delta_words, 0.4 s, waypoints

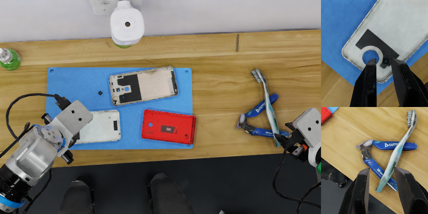R 308 774 89, -42 77 48, 77 2 64, 29. L -144 841 87, 16 96 22, 71 5 -71, 17. Camera 864, 6 98 18, 100 -6 0

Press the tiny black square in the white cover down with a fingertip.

R down 1 near 1 tipaway 0 open 1 L left 3 down 2 away 1 tipaway 0 close 8
